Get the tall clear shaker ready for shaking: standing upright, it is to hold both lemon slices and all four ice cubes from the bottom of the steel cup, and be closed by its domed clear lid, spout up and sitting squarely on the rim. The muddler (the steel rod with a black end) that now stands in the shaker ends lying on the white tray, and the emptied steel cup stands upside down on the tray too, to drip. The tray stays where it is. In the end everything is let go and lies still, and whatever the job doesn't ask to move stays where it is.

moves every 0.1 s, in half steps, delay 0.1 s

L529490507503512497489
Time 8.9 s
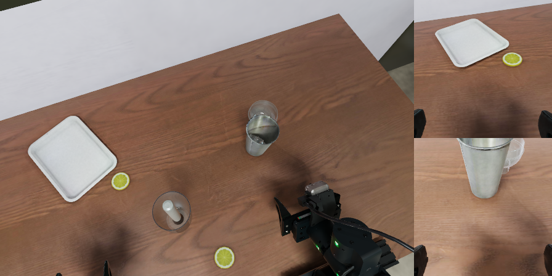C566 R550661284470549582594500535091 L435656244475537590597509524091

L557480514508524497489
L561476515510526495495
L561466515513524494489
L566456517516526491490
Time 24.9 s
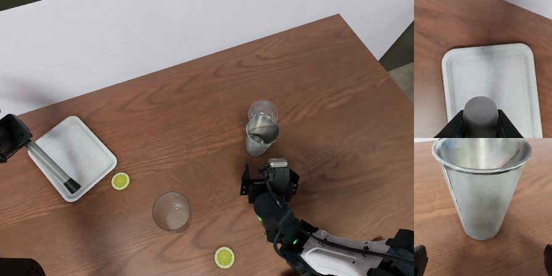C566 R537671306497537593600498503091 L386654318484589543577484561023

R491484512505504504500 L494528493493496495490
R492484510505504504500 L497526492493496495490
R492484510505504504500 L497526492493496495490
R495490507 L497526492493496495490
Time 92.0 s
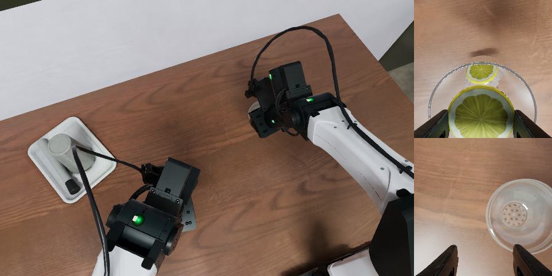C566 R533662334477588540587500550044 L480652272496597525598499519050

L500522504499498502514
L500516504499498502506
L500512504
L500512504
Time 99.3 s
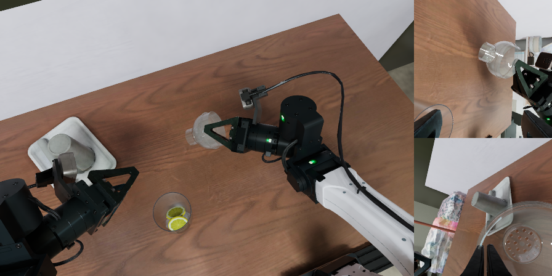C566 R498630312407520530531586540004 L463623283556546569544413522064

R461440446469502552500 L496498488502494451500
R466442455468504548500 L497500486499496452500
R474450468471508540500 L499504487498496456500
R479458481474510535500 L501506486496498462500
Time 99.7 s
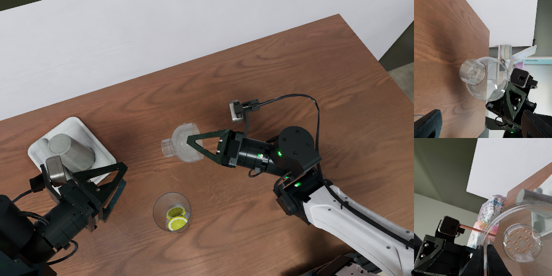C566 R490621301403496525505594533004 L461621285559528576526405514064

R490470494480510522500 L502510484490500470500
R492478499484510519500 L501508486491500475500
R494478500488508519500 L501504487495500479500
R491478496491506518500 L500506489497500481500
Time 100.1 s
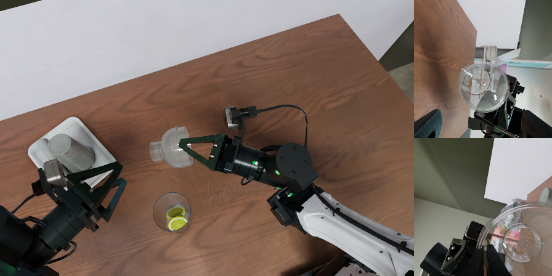C566 R487616298405486528493596526004 L460620285561520577514402514064

R492484499490506515500 L500510489497500481500
R493484497492506514500 L500510489496500483500
R494482498492508514500 L500514489494500483500
R494482498492508514500 L498514489493500484500
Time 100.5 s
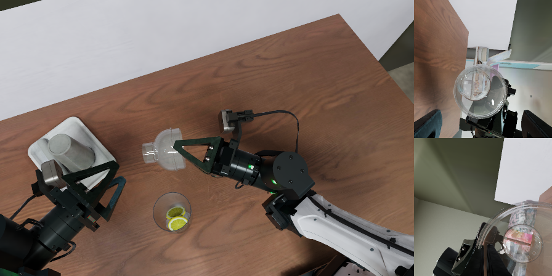C566 R485614296406480528486596523004 L460619285561514578508401511064

R496482500495506513500 L499514491495500485500
R499488504494506509500 L499516491494500489500
R502492505496506505500 L502518490493500491500
R503490503499506504500 L502520490492500493500
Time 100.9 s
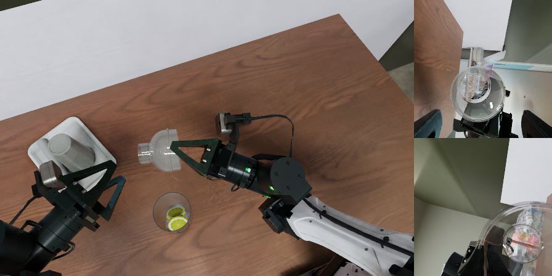C566 R484613296407476530482596521004 L459618285561511578504401511064

R503490503499504504500 L501518492494500493500
R501490503 L501516492495502496500
R502490501 L501510492
R502490501 L500506494
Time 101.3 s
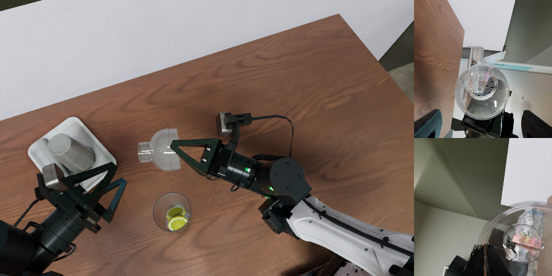C566 R484613296408476531482596520004 L459620284561512578502401513064

R502492501 L501504496
R503492499
R501492498
R501492498
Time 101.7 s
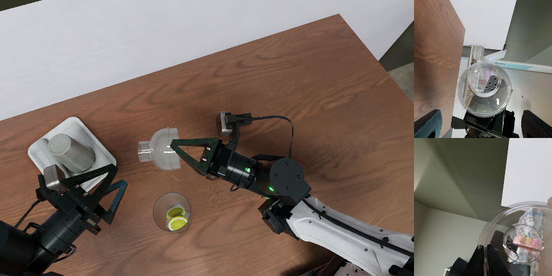C566 R484613297408476532482596520004 L459620284562512578502401514064

R501492498
R501492498
R501492498
R501494498
hold
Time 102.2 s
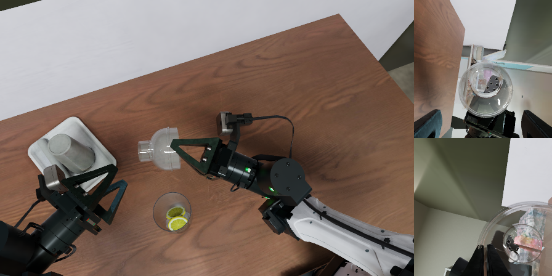C566 R484612296408476532481596520004 L459620284562512578502401514064

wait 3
L521488519502502501500
L536478534502506501500
L543470545504506500500
L530470544
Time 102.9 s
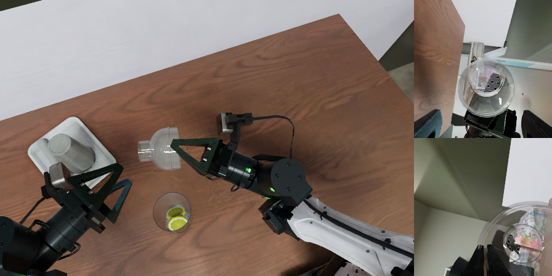C566 R484612296409475532481596521004 L463620285564512576502401514064

L522484543502498501500
L518492541500496500500
L518496541
L515494538500496500500
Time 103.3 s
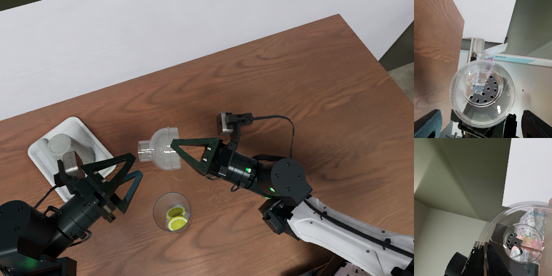C566 R484612296409475532481596521004 L467620289566512574502401515064

L511492537
L510490536
L508492533503494499500
L508492533
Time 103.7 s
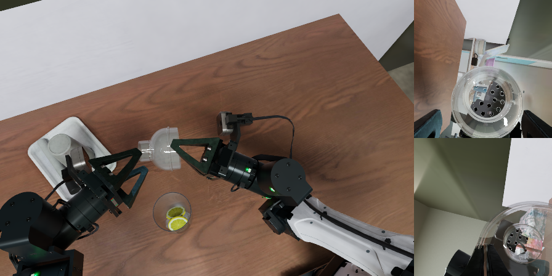C566 R484612296409475532481596521004 L469621292566513574502401516064

L508490529
L506492528
L504490527502496501500
L503488525502496501494
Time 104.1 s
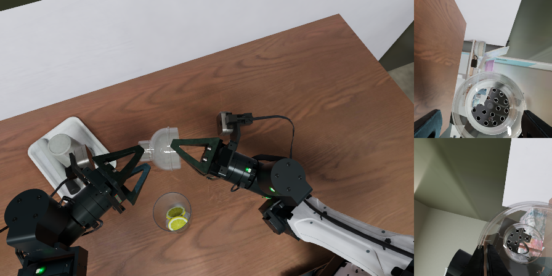C566 R484612296409475532481596521004 L469622293565514575501401517064

L504486523502496501494
L505486521502498501488
L505488519502498501488
L505486519502498501488
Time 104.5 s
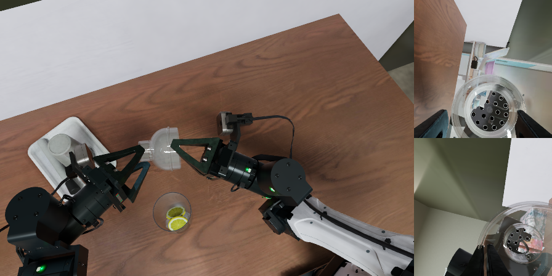C566 R484612296409475532481596521004 L469622294564514575501401517052

L506492517502498501488
L503496514500498500488
L503500510500498500488
L502500507500498500494
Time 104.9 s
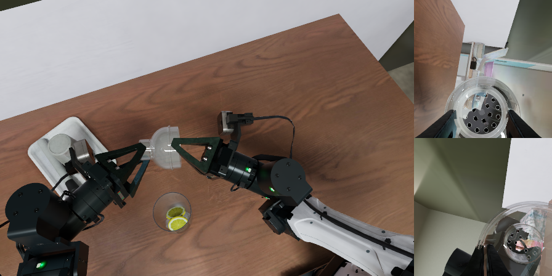C566 R485612297409475533481596521004 L470621296564513576502401516040

L500500504500498500494
R497500497 L500500504500498500494
R498500495 L499500504500498500504
R498500495
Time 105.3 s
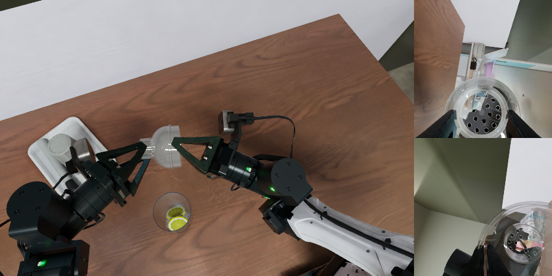C566 R485612297409475534481596521004 L470621296564513576502401516040

R496500494
R496500494
R498500495
R498500495
R498500495
R498500495
R498500495
R498500495
R498500495
R498500495
R498500495500498500527
R498500495500498500527
R499500502500502500515
R503502510 L504492495
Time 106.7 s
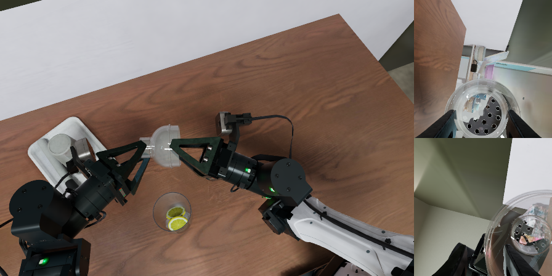C566 R484612296408475530481596521029 L470622297563514577501401517040

R505502510 L504492495
R503502510 L504492495
R516494515501508503500 L504492495
R528484517503510503500 L502492494
R539486515503510503500 L502494494
R546490509503508503500 L502494494
R561508504502508501500 L502498494
R572524502501506496500 L499504497
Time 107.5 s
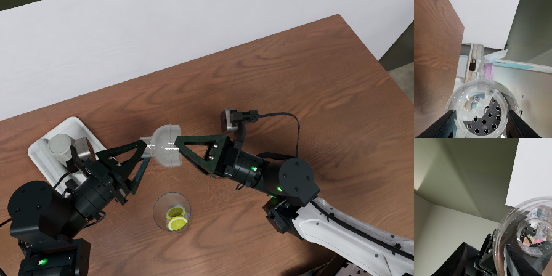C566 R487609295409473530479595524030 L470620297563513576501401516040

R571534495507506492507 L500492489503500508500
R557548490510504485507 L501478481508502514500
R541560484519504479511 L504474474511504526500
R531558482527504476508 L506472474513506537500
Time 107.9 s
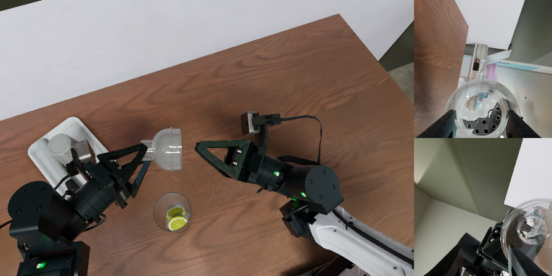C566 R497610293408472528482593532038 L470621295563517576504402519040

R525558480532504474511 L508476475516508547500
R525554480535506475508 L509478478518510552500
R524558482536506473511 L511480477521512556500
R524560483536508473508 L509482478520512557500
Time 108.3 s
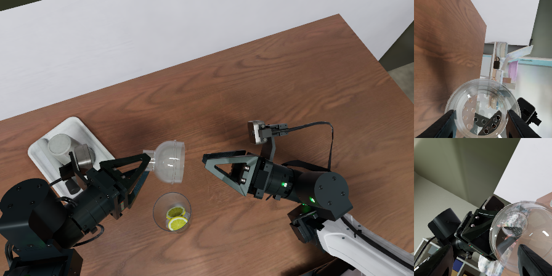C566 R499614288405477520490586549053 L471621290561531573524405520040

R526560482536508473511 L507484477520512559500
R526558482537508476508 L506486479520512559500
R526556482537508476511 L506488479520512559500
R526558484537508476508 L504492478519512557500
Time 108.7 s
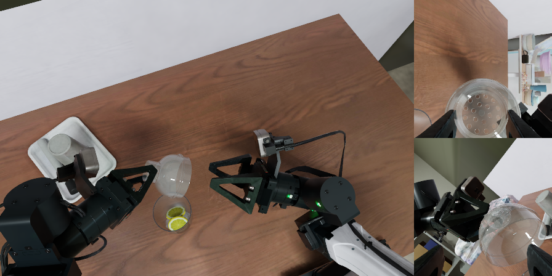C566 R502618283403484515498575567067 L473621284555546570550415516040

R526556482540508475511 L502496479519510557500
R526556484540508475508 L502498479516510558500
R526556484540508475511 L500500478514510557500
R526554484541508477508 L499500480514508557500
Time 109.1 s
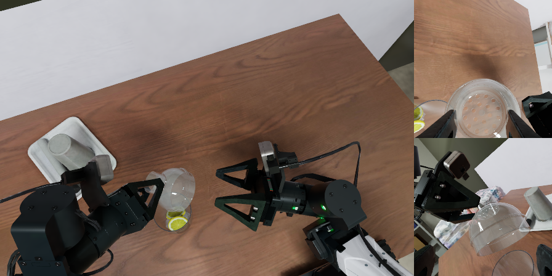C566 R504623278401492512505559581082 L475623279546557568572431509040

R524556483541508477507 L497504480512508556500
R524556483541508477500 L498506478512508556500
R525558486542508476500 L494508478512506556500
R524556488542508476500 L494510478510506556500
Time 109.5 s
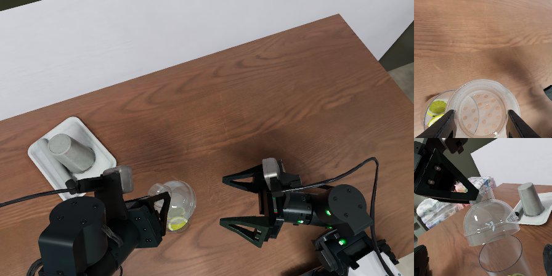C566 R507627273401499510509540591090 L477625274534566567588453502040

R523554490541508477500 L492516477509504555500
R522550494538508480500 L490522481506502550500
R520548499531508482500 L488522482505500543500
R516550504522508483500 L485526483501500535500
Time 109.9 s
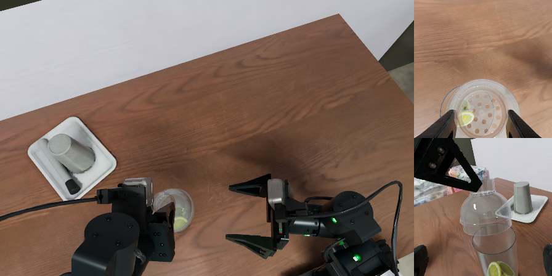C566 R510629268401505510511517598090 L479626271521569569597476495040

R514548503517508485500 L485532483498500532500
R513544505514508486500 L487534484497500529500
R513544505511508487500 L489534483498500527500
R511544504511508487500 L492534482498500527500
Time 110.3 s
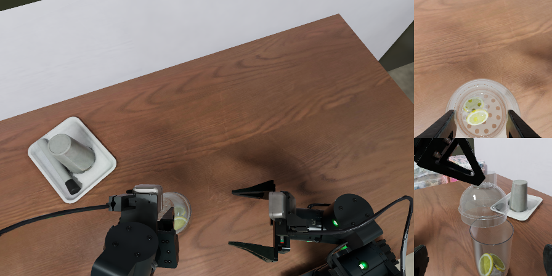C566 R511632266401509510510504599090 L479627269512570570599489494040

R510542508506510490500 L491530486496500520500
R508540514499510491500 L489524489497500514500
R508542518493512491500 L488522493496498509500
R508542518490512492500 L492522493494500509500
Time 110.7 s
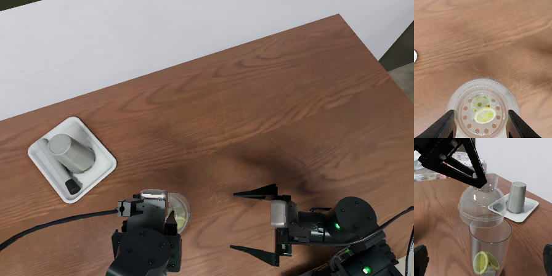C566 R512632265401509510509496599090 L478629268507570571600496493040

R508542518488512491500 L495524491495500507500
R506540517488512491500 L495522491495500507500
R505532515491510494500 L496518494496500505500
R504522512493508495500 L499508497
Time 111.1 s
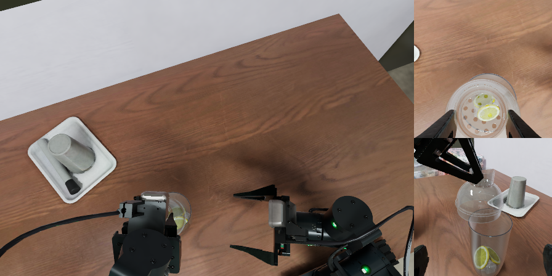C566 R512635265401512511511498599090 L478631267505571570600499493040

R503514508494504498500 L499504497
R502506505 L501504498
hold
hold
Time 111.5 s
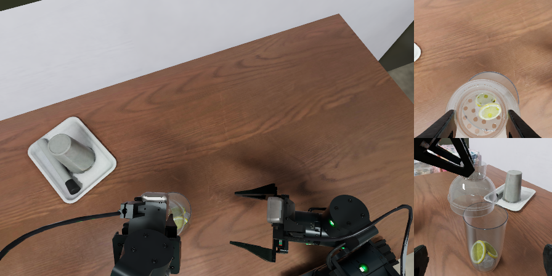C566 R512637267402513514514500599090 L478631267505572570600500493040

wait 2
L503502508507502498500
L508504514514504497500
L509502516517506496500
L506500511513506499500
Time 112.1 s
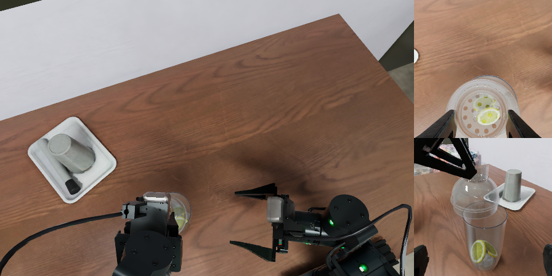C566 R512637267402514514514500599090 L478632268506569573600499492040

L507500509509506499500
L507502509507504498500
L507504509
L506506507500502500500
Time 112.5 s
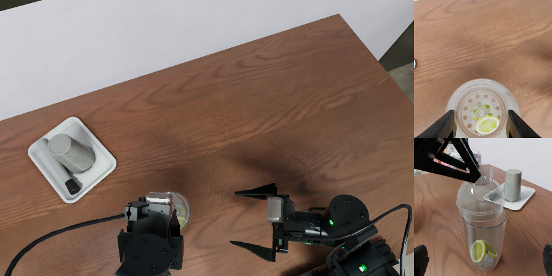C566 R513637267402514514514500599090 L479633270508565576600499490040

L504502506
L504500506
L504500506
L504500506
L506500507
L504500506
L505496504
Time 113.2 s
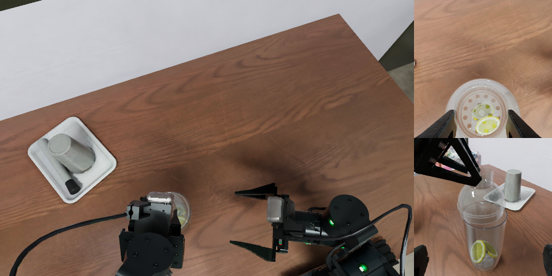C566 R512637267402513514514500599090 L479635270508566575600500490040

L505494504
L503492503
L503492503
L504492501
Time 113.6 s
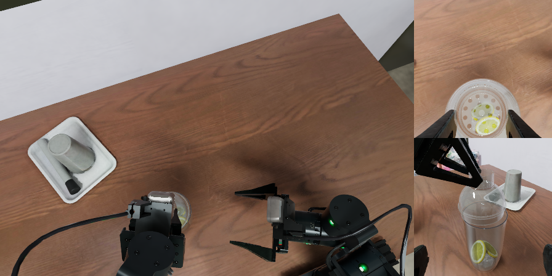C566 R512637267402513514514500599090 L479635270508566575600500490040

L504492501
L501494503
L505494504
L504496506
L504498506
L504502506500502500500
L504504506
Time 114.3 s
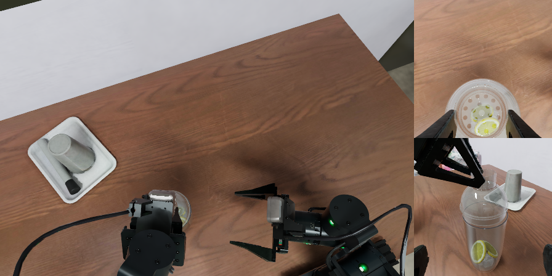C566 R512637267402513514514500599090 L480635271508565575599500490040

L503508503497502501500
L501510503
L501512503495500502500
L499510502
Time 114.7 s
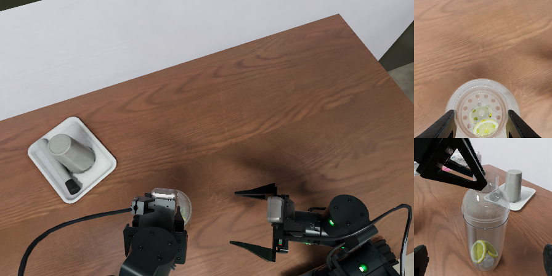C566 R512637267402513514514500599090 L480636272508566575599500489040

L500508500
L499508497
L498508499
L497508497
L497508497
L497508497
L497508497
L497508497
L499506497
L499506497
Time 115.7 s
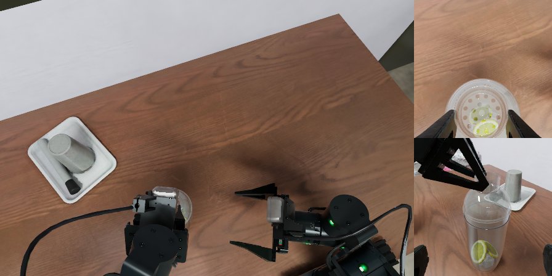C566 R512637267402513514514500599090 L481636272508566574599500489040

L498506499
L498506499
L501506498
L501506498
L500506500
L498506499
L500506500
L501506498
L500500496500500500500
L498494493503500499500
L497492492
L497490492
L497492492
L498492495
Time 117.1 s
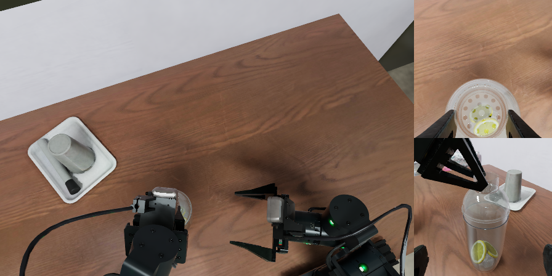C566 R512637267402513514514500599090 L480636272508567574599500489040

L498494495
L498494495
L498494495
L498494495
L498494495503500499514
L498494495503500499512
L497490497505500498520
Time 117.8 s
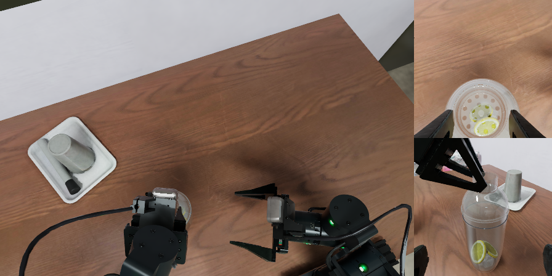C566 R512637267402513514514500599090 L480636271508567574599500489048

L499486497505500498514
L500482496505500498516
L500480494504500500510
L500472485
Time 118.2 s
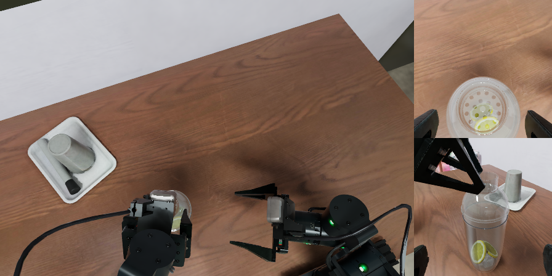C566 R512637267402513514514500599090 L480635270508566574599500489072

L500460478
L496444466506500496500
L495428459509498495500
L496424466514496492500
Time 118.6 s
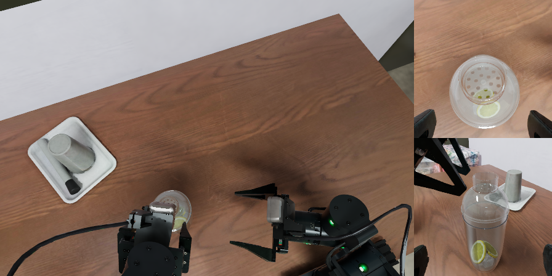C566 R512637267402513514514500599090 L479635263509570571599502486074

L495432479516494493500
L494446487510492495500
L493454491510492497500
L495454496510492495500
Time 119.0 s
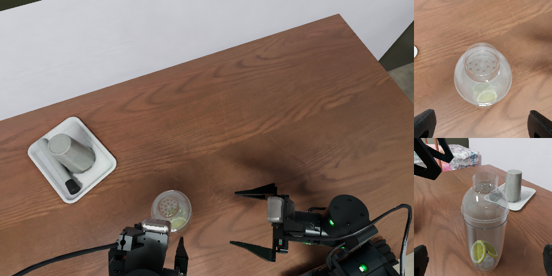C566 R512637267402513514514500599090 L479629257510569571599501485074

L493454495510494495500
L494454498510494495500
L495454496510494495500
L496458499510494495500
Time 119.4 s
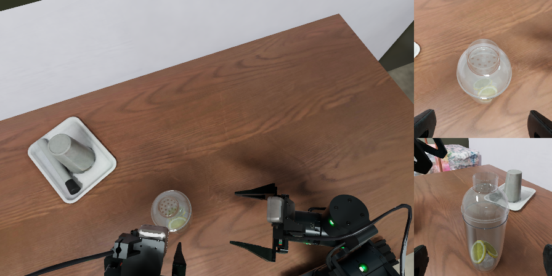C566 R512637267402513514514500599090 L478628255510569571599501486074

L497462503512494496500
L497464507510494495500
L497468507510494495500
L497468507510494495500
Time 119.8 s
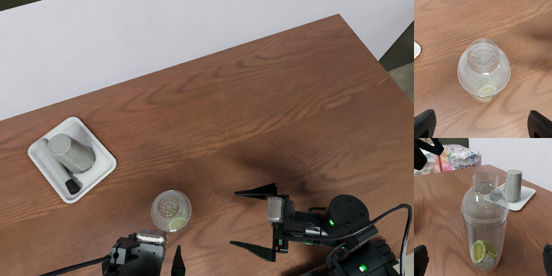C566 R512637267402513514514500599090 L478627254510569572599501486074

L497468507510494495500
L499472508508496497500
L500480506505496498500
L500492504
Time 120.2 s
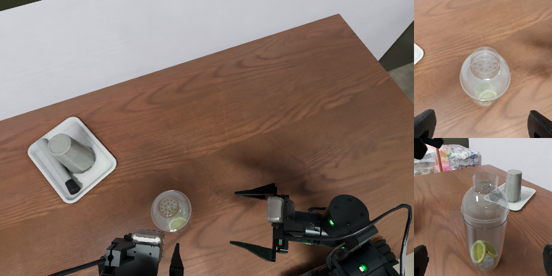C566 R512637267402513514514500599090 L477623255509566574599500488074

hold
hold
hold
hold
